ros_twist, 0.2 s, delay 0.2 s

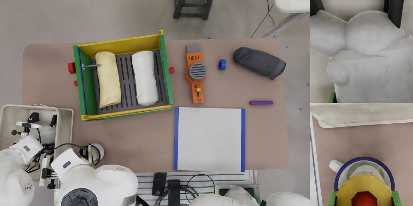R 281 270 150, 3 36 -93, 100 -9 0, 57. L 331 469 43, 14 5 -99, -6 -100 -6, 81. Camera 451 -5 845, 6 1 -100, -2 -100 -1

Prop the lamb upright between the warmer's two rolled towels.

right_twist: {linear: {x: 0.000, y: 0.000, z: 0.000}, angular: {x: 0.00, y: 0.00, z: 0.00}}
right_gripper: {position: 0.017}
left_twist: {linear: {x: 0.000, y: 0.002, z: -0.001}, angular: {x: 0.00, y: 0.00, z: 0.00}}
left_gripper: {position: 0.038}
